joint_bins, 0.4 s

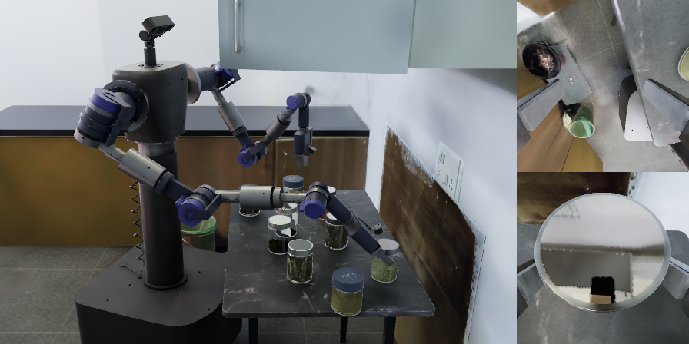R joints 151 -82 -82 -34 16 54 -25, 865 -201 80, 64 29 -71, 42 -91 0, 90. L joints 58 83 -91 -109 -12 139 -18, 414 466 96, 1 -1 -100, -3 -100 1, 90. Camera 989 -1673 873, -33 88 -34, 94 35 0

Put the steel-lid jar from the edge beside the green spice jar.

115 129 129 92 127 150 134 255 128 128 128 128 128 128 128 255
